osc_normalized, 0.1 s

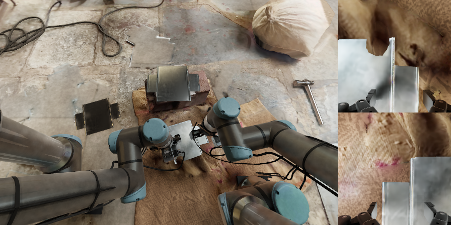R 258 -151 36, -4 9 -100, -31 95 10, 78. L 210 15 22, 3 -10 -99, -31 95 -10, 78. Camera 75 -1 780, 38 1 -93, 1 -100 -1

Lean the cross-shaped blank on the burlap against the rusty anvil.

[-0.004, 0.000, -0.004, 0.000, 0.000, 0.000, -0.77, 0.001, -0.002, 0.006, 0.000, 0.000, 0.000, -0.77]
